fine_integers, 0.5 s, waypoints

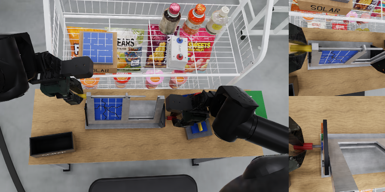R 349 -50 -57, 0 27 -96, 100 -3 -1, 11. L 401 285 52, -1 -37 -93, -100 1 1, 12. Camera 133 204 854, 31 -15 -94, -5 -99 14
34918,-4974,-5668,-21072,-20384,-2875,1115,40111,28484,5179,20055,-20135,3767,1219

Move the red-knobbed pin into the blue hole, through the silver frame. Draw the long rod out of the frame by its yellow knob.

34963,-3495,-5584,-21021,-20409,-2880,0,40108,28469,5179,20072,-20127,3771,144
